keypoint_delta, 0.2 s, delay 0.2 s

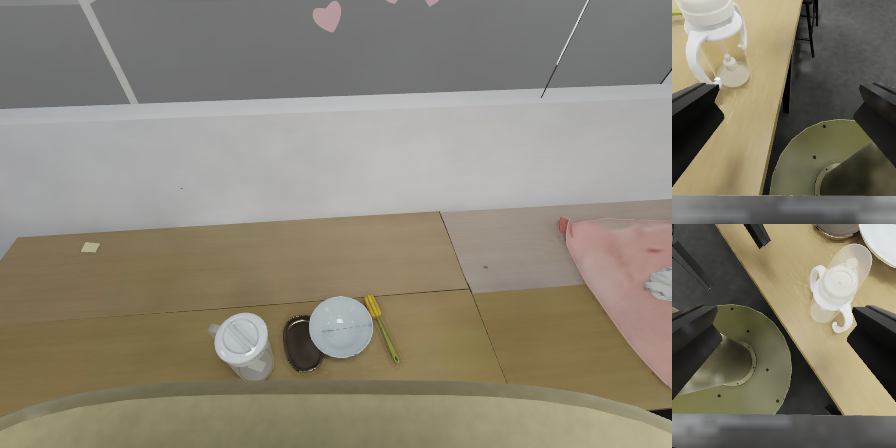R 102 838 131, -51 81 28, 48 0 88, 77. L -19 934 129, 79 58 20, 24 0 -97, 78. Base. Camera 1032, 0 75 66, 100 0 0

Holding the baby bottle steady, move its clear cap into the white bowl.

R500500500502500504498500496 L500500500500500500500500500 B520500498
